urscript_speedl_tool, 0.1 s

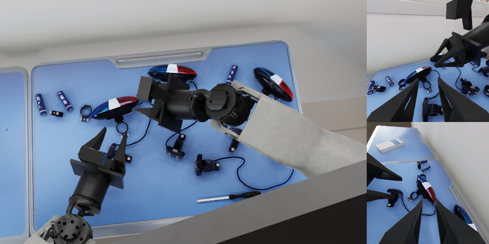R -87 885 323, -80 55 23, 20 -11 97, 28. L -139 881 252, 29 20 94, 96 1 -30, 42. Camera 964, 0 95 30, 100 0 0

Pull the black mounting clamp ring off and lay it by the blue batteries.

speedl(in_tool([-0.004, 0.004, 0.039, 0.39, 0.14, -0.50]), a=5) # right
rq_move(91) # right
speedl(in_tool([0.000, 0.000, 0.000, 0.00, 0.00, 0.00]), a=5) # left
rq_move(134) # left
